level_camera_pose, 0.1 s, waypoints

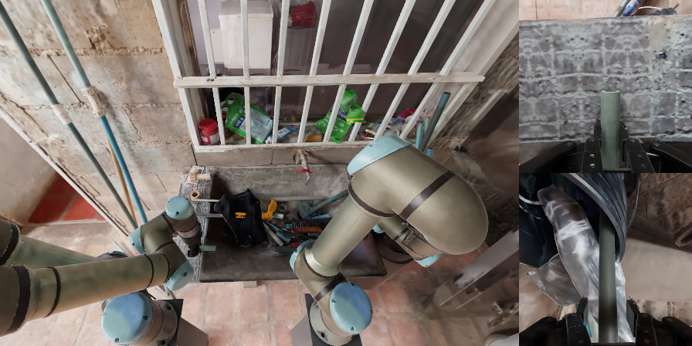R 624 749 597, 55 54 64, -81 14 57, 46. L -237 917 371, 1 100 0, 1 0 100, 21. Camera 1223, 1 77 64, 100 -1 0
R656687399555554564419514557046 L441729343501600500501500600021

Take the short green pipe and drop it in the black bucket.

R652683395554554564419514557046 L441728343500600500500500600000
